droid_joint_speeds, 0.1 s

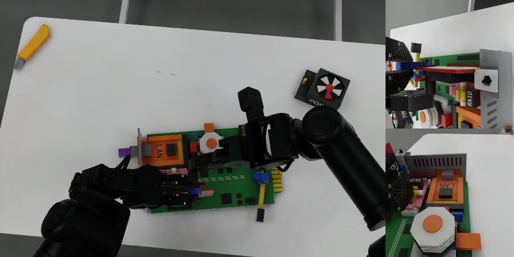R joints -44 -18 53 -61 -104 66 -14, 382 61 85, -13 70 -71, 12 -70 -71, 0. L joints 12 29 -17 -126 158 -35 67, 311 64 138, 14 -69 -71, 98 18 2, 12. Camera 128 38 1158, 31 3 -95, 10 -99 0

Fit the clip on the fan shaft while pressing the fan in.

[0.00, 0.00, 0.00, 0.00, 0.00, 0.00, 0.00, 1.00, -0.03, 0.03, 0.00, 0.04, 0.03, 0.05, 0.03, 0.74]
